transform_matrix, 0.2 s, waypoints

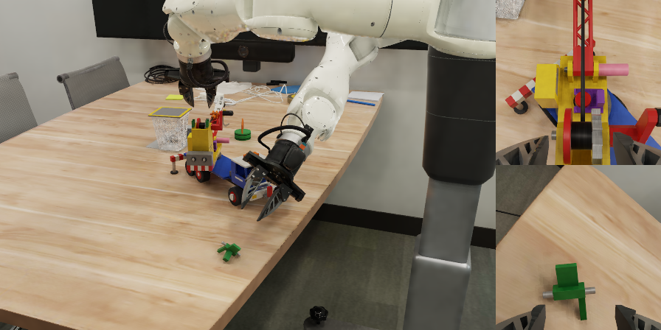R 350 231 75, 23 81 -54, 77 18 61, 34. L 567 6 217, 15 -49 -86, -96 -28 -1, 36. Camera 47 1043 529, 33 -86 -38, -93 -36 -1
right matrix: -0.593 0.772 0.229 0.350 0.553 0.184 0.812 0.231 0.585 0.608 -0.536 0.075; gripper: 0.034
left matrix: 0.236 -0.960 0.150 0.567 -0.827 -0.280 -0.488 0.006 0.511 -0.009 -0.860 0.217; gripper: 0.036

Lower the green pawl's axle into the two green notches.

right matrix: -0.652 0.727 0.215 0.349 0.530 0.234 0.815 0.243 0.542 0.645 -0.538 0.063
left matrix: 0.236 -0.960 0.150 0.567 -0.826 -0.279 -0.489 0.006 0.511 -0.008 -0.860 0.217; gripper: 0.035
